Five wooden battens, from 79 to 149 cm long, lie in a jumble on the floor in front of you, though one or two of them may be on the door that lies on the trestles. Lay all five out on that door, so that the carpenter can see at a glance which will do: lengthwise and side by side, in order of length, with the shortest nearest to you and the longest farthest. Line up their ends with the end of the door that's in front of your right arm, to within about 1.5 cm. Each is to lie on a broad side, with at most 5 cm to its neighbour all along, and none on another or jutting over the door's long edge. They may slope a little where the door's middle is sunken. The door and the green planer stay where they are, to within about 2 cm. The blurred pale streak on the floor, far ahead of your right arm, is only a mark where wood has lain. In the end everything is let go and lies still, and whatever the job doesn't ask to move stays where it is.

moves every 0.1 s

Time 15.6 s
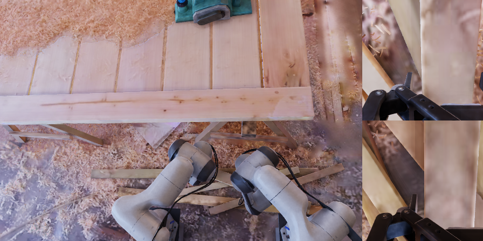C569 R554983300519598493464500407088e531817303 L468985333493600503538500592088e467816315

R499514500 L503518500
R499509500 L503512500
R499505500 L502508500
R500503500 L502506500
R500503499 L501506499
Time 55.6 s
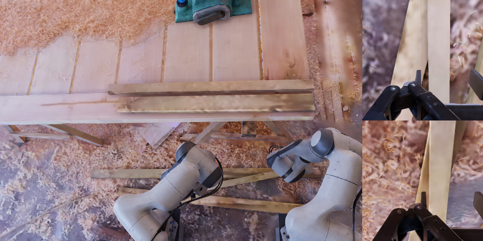C569 R585971326485599497516499401065e612806319 L447975304484599496486501599066e475812309

R501514503 L507502498502497498500
R501510502 L506498497502497498500
R501508501 L506497497501497498500
R501508500 L506496496501497498500
R501508499 L504496496
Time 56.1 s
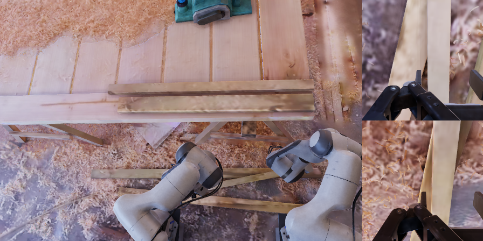C569 R586973327485599497516500401065e611808319 L448976305485599497485500599066e475813309

R501506498 L502496496
R501504499 L499496496
L498497497
L498497499
R500498501 L500498500
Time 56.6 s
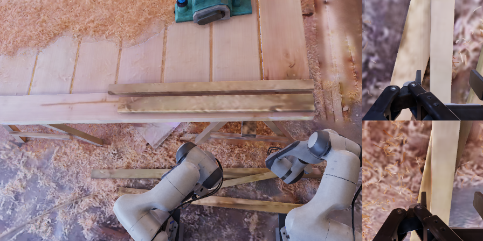C569 R586974327486599498516500401065e610809319 L448975303486599498483500599066e475813309

R500498500
R500498500
R500498500
R500498500
R500498499
R500498499
R500498499
R500498499
R500498499
R500498499
R500498499
R500498499
R500504500 L499507500
R500511501 L499513500
R500521501 L500523500
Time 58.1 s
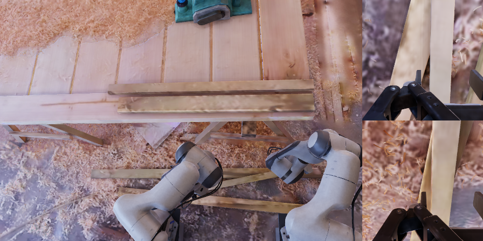C569 R586974327487599498516500401065e610810319 L448975303486599497483500598066e474813309

R500531501 L500534500
R499539501 L499541501
R499544500 L499545501
R498542501 L498543501
R498539501 L498540502
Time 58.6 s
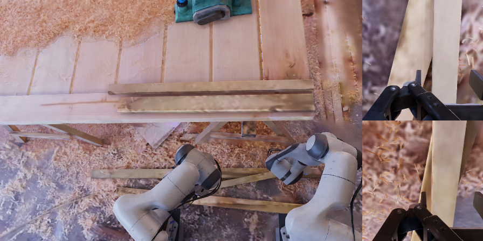C569 R586983327486599498516500401065e610817317 L449984303486599497483501599066e473820308

R498532502 L499534502
R498527502 L499528502
R499520502 L499522502
R499516501 L499517502
R499513501 L498514501
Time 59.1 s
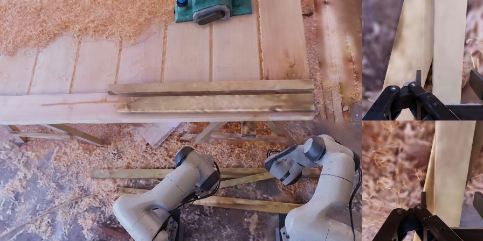C569 R586988327486599498515501401065e608823316 L449989303487599497483501599066e471825307

R499511500 L498512501
R499510499499498500460 L498511500500501500460
R498510498499498500460 L498510500500501500460
R498509499499498500460 L499507500500500500460
R499507499499499500460 L499504500500500500460
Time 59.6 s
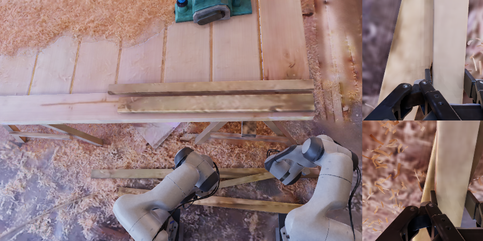C569 R586990327486599497517500401040e607824316 L448992304486599497483501599042e471828307

R500504500500500500460 L500501500500500500460
R500504500500500500461 L500500500500500500461
R500504500500500500461 L500500500500500500461
R500504500500500500461 L500500500500500500461
R500504500
R500504500
R500504500
R500504500
R500498500 L500495500
R500493500 L500489500
R500482500 L500479500
R500472500 L500468500
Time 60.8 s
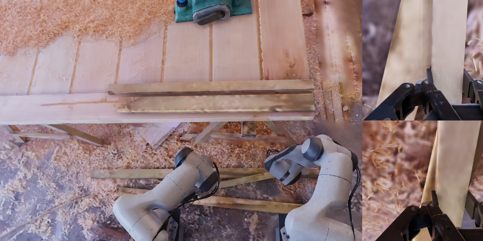C569 R586990327486599497517500401039e607823317 L448992304486599497483501599040e471827307

R500457499 L501454500
R501445498 L501441500
R503432495499501500490 L502429501499501500490
R504424491e509425509 L503420501
R506414487498503500490e509414505 L504409501498503500490
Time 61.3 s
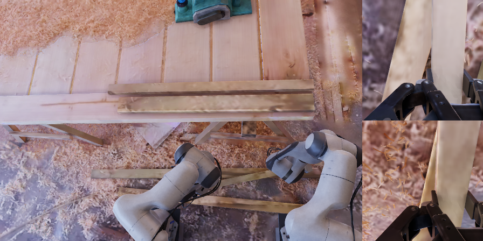C569 R587976328487599497517499401039e609809319 L449978305486599497484501599040e473814310

R508406483497504500490 L505401500497504499490
R509397478496504499490 L506393498496504499490
R510392476495505500490 L507387498495505499490
R510389474495505500490 L507384497495505499490
R509388473494505500490 L506382496495505499490
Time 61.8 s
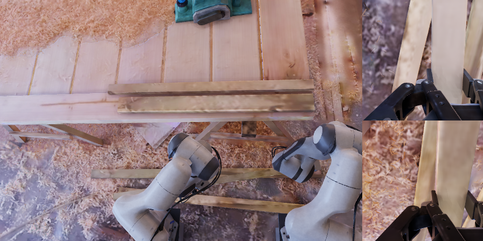C569 R591947325488599494512496401039e609780317 L452950307487599494488504599040e471784311

R506390473495504500490 L504384494495504499490
R503393473495504501490 L501387494496504500490
R500397474496504501490 L499392493497504500490
R499401475497504501490 L498396493498503499490
R498405476498503500490 L498401493498503499490
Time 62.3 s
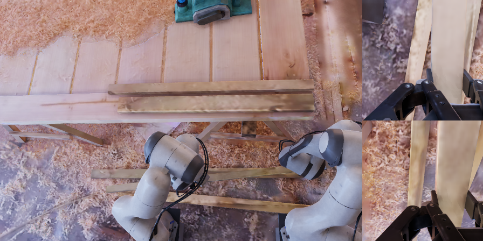C569 R593916320487599490508491401039e603747302 L454918309485598489493510599040e457748302

R497408477498503500490 L498404493499503498490
R497410478499503500490 L498407494499503498490
R497412479 L498410494500502498490
R496414481501503499490 L497411496502502498490
R495416482502502498490 L496413496503502498490
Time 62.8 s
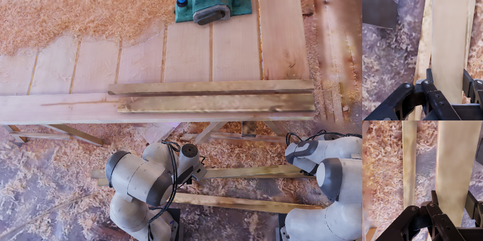C569 R593888316484598486504487401039e591724274 L453890310485598485496514599040e435724279

R494416483502502498490 L496413496503502498490
R494416484503502497490 L496414497504502498490
R494414485503502497490 L496412498505502498490
R494413486504502496490 L496411499505502498490e449504384
R493410487504502496490 L496408501506502498490e452514390
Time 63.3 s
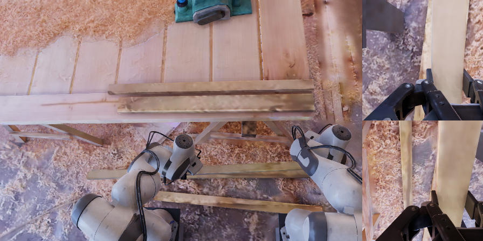C569 R591859314483598486501486401039e576718238 L450862311485598484499516599040e417717246

R493408488505503497490 L495405504506503498490
R492406492506503497490 L495403508507503498490
R491406495506502497490 L494402510508502498490
R489407499507502498490 L493402513508502498490
R487409502507502499490 L491403515508502499490
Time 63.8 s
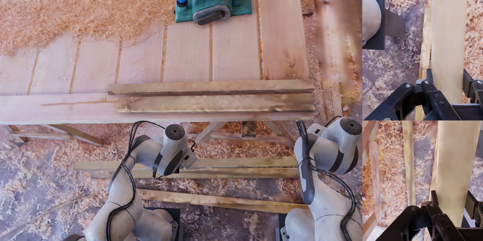C569 R588826312486598490498490401039e564726209 L448829314485598489502512599040e406723221

R485412508507502500490 L489405521508502499490
R484415513506502500490 L488408525507502499490
R483422521505501500490 L487415531506501499490
R482427527504501500490 L487421535506501499490
R482436535503501500490 L486430540505501500490
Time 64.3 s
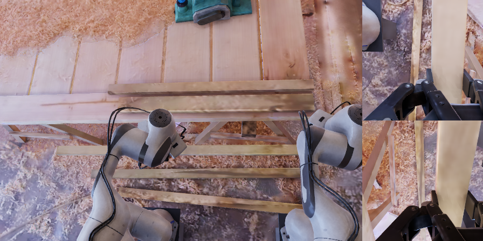C569 R583795318487599498496497400039e563729204 L443798323487599496504504600040e404726216

R481442541502500500490 L486436545504500501490
R480449549501500501490 L485443552
R480454556 L485447558
R478459566500500501490 L483452567501500501490
R476461574 L482454574501499501490
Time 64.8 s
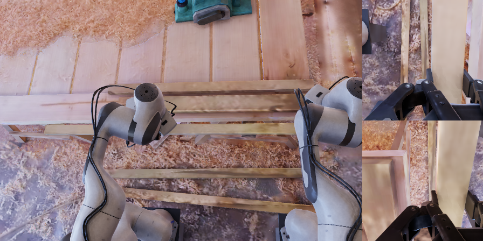C569 R578777334487599501495501400039e567723216 L438780341488599500505501600040e408721228

R475466581 L481460580
R475471586500499501490 L481464584501499502490
R476479589 L481472587
R476485590 L482478588501499503490
R478493588 L483485586501499503490
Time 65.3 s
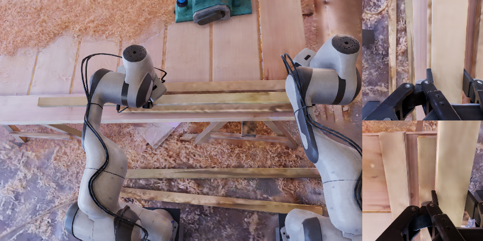C569 R572768362488599502495501400039e576717242 L431772369488599500506500600040e416717252

R479498586 L485490583
R481504579 L487496576
R482507573 L488499570
R483511563 L489503560
R484514556 L490506553
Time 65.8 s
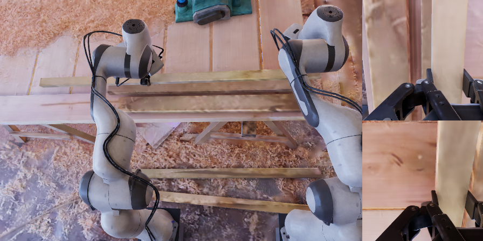C569 R568772386488599500495499400039e583720267 L427776393487599499506502600040e422720275

R486518546 L492509543
R487520538 L494512536
R490519529502499502490 L496513528503499501490
R491518522502499502490 L498512521503499501490
R492513516503499502490 L499508515504499501490
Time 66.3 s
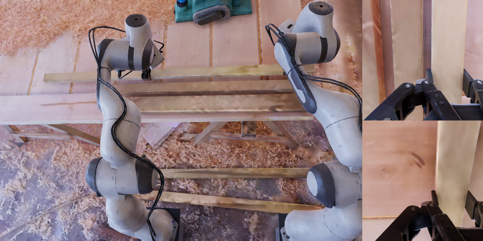C569 R566781396488599498495497400039e586725278 L426784402487599497505504600040e424724285

R493509512503499502490 L499504512504499501490
R493503509504499502490 L500499509505499500490
R493500507504499502490 L500495507505499500490
R494498506504499502490 L500494506504499500490
R494498505503499502490 L500494505504499500490
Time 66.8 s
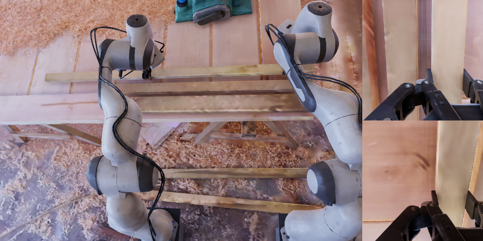C569 R566783397487599498495497400039e586725280 L425786403487599497505504600040e424724286

R494498505503499502490 L500494505504499500490
R494499505503499501490 L500494504504499500490
R495499503 L501494502503499500490
R496500500 L503495500
R498501499 L504496498
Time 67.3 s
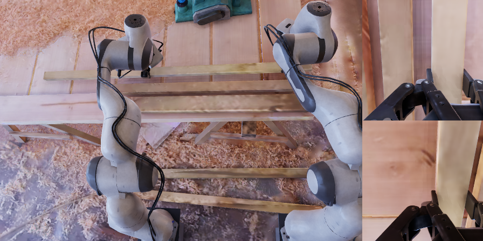C569 R565783399487599501495500400039e586725280 L424785405487599500505501600040e424724286

R499501498 L505497498
R499501498 L505498498
R499501497 L505499498
R499500497 L505500498
R498500497 L504500498
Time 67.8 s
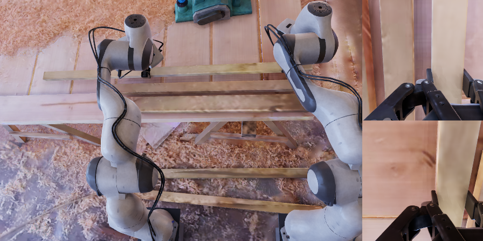C569 R565783399487599501496500400039e586725279 L425785405487599500505501600040e424724285

R497500497 L503500499
R496500497 L502500500
R496500498 L502500501
R496500498 L502500502
R497500499 L502500502
R497500499 L503500502
R497500499 L502500502
R497500499 L503500502
R497500499 L503500503
R497504499 L502505502
R496508498 L502510501
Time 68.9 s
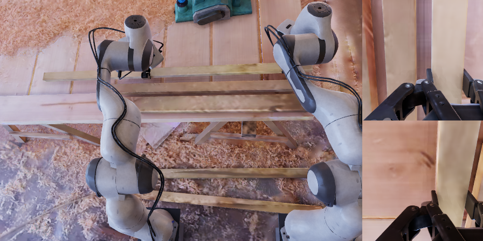C569 R565784399487599501496500400039e586725279 L425785404487599500505501600040e424724285

R496513498 L502515500
R496516498 L503518500
R497515498 L503518500
R497513498 L503516500
R497509498 L503512500
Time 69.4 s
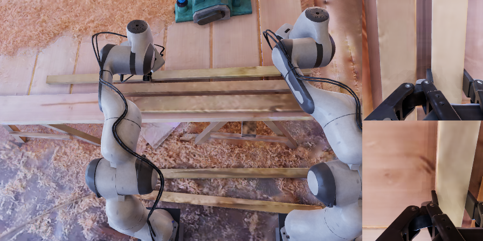C569 R565790398487599501496500400039e586725279 L425791404487599500504501600040e424723284

R496506498 L502509501
R496503498 L502505501
R496502498 L502503501
R496502498 L502503501
R496502498 L502503501
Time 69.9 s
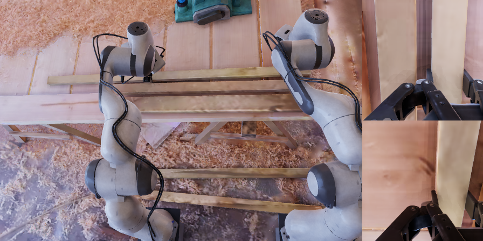C569 R565790398488599501496501400039e586724278 L425792403487599500504500600040e424723283

R496502498499501501514 L502503501500501500514
R496502498499501501513 L502503501500501500513
R496502498499501501513 L502503501500501500513
R499501499499501500506 L499504500499500501506
R506499502 L491506499
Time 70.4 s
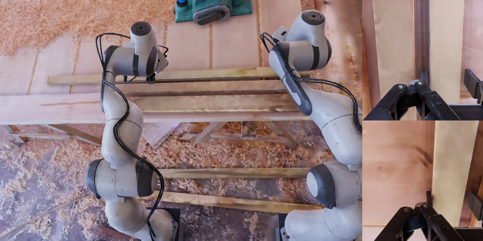C569 R562791397487599500497500400052e586724278 L429792404488599502506499600053e424723283

R508499503 L487507499
R508498503 L488506500
R507498502 L490504500
R504498502 L493503501
R502498501 L496502501
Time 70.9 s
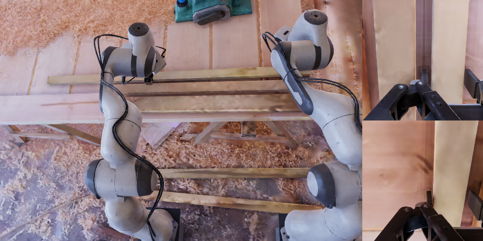C569 R564791398487599500495500400052e586724278 L426793403487599501504500600052e424723283

R500498501 L498501501
hold
L500498501
L501497501
L501497501
L501497501
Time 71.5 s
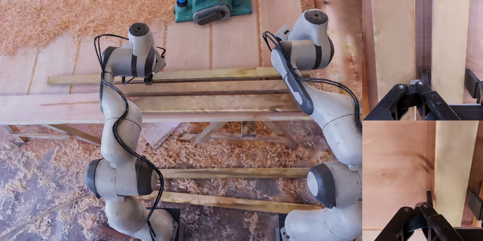C569 R564791398487599501495500400052e586724278 L425794403487599501504500600052e424723283

L501497501
L501498501
hold
hold
hold
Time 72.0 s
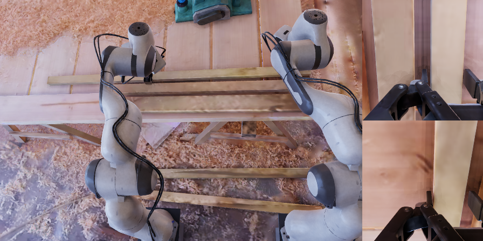C569 R564791398487599500495500400052e586724278 L425793404487599501505500600052e424723283

hold
hold
hold
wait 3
R500491501 L500490499
R500481501 L500480499
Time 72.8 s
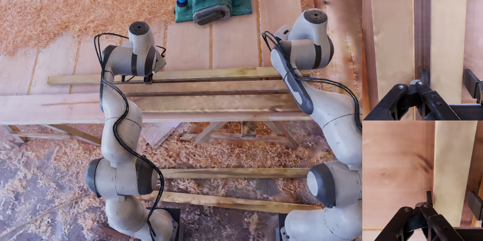C569 R564790398487599500495500400052e586725278 L425792404486599500505501600052e424723284

R500470500 L501470499
R500464499 L501464499
R501467487 L504467489
R502471476500500498500 L507472480501500499500
R503476455499500497500 L512477462502501499500
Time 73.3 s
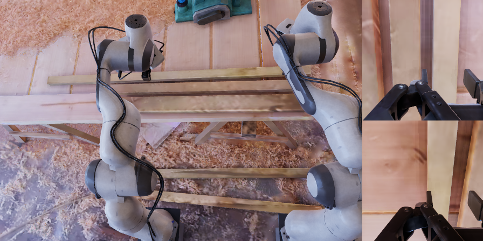C569 R565778395488599500496499400052e585724275 L427781401487599500505500600052e423722281

R505476437499501495500 L515478447
R507479418499501494536 L519481429503500498536
R510483404499501493536 L521484416503499498536
R513493395499501492533 L523492406503499498533
R516503391499501492523 L523499402503499498524
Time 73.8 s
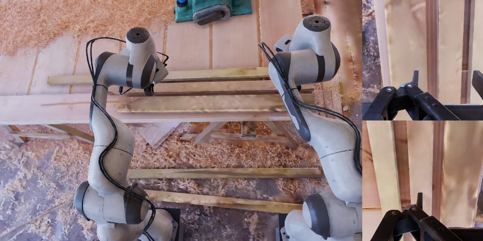C569 R565769369497600496495495400079e578718254 L434772380488599502508499600077e419718262

R519519392498501493513 L524510401504499498516
R520532394497500493500 L524518402504498499507
R521547400496500494500 L524528405503498499500
R521556405495499495500 L524534410503498499500
R520566414495499496500e489524421 L524543418503499498500
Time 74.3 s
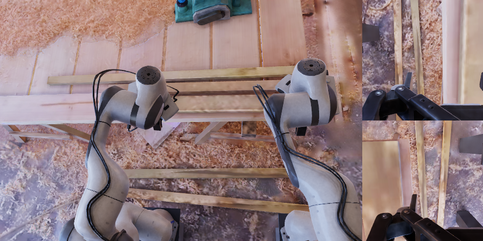C569 R570779334508599486492487401088e570720225 L442775347488599502509499600088e410719234

R519572421495499496500e492525429 L524550425503498497500
R519580432495498496500 L525560435503498496500
R520585442496498496500 L525567443503498496500
R521591453497498495500 L524574452502498496500
R522594460497497495500 L522578458501498496500
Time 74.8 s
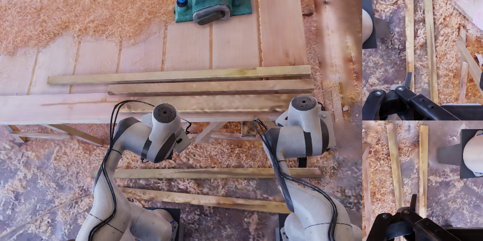C569 R574807311514596474491475404088e568725211 L450795325487599500510501599088e404725218

R521596467497497495500 L521582466501498496500
R520596472496497495500 L520584471500497496500
R520597477496497495500e502490524 L519587475500497496500
R519597481496498496500e504483545 L518588478500497497500
R519598484496499496500 L518591480499497497500
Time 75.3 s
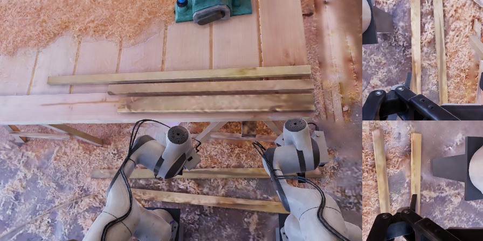C569 R581841301520593468492469405088e569723218 L456824315488599498511504599088e404725219

R518598486495499497500 L518593481498497497500
R518596488495499497500 L517594482498497498500
R518595490495500498500 L516593482497496498500
R515588492495501500500 L514587483497496499500
R510582492495502503500 L513582485497496499500
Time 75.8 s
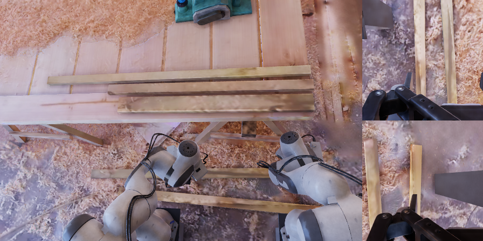C569 R590873297529589465493465407088e577718252 L460856310489599495513506599088e414719237

R506580494496503504500 L513581486497496499500
R505579498497503504500 L512582486497496499500
R507584498498504505500 L511588485497496500500
R510589497498504504500 L510595485497496500500
R512592493499504504500 L511600485497496500500
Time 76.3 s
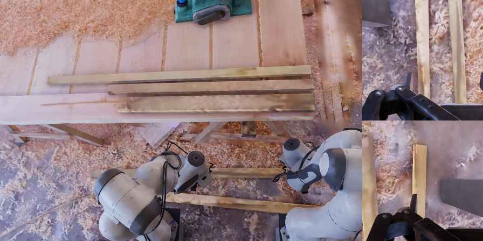C569 R597900296529588463492464407088e598733288 L463884305488599494514508599088e434721268

R513592490500503503500 L512604485497495499500
R513588487502503503500 L512603485497495500500
R513582485504502503500 L510600484499496502500
R511571484506502503500e495574547 L509589486501497502500
R510562483506502503500e496567536 L508578489502498502500
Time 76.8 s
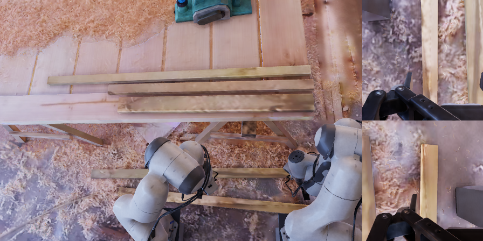C569 R606930291528590467492468406088e605760311 L467918298486599490513512598088e463747296

R508553482507503504500 L506568491503497501500
R506547482507503504500 L505561494504496501500
R507546478508503505500 L505560493505496501500
R508547474509504506500 L506562492506496501500
R512554469511505506500 L507571489507497501500
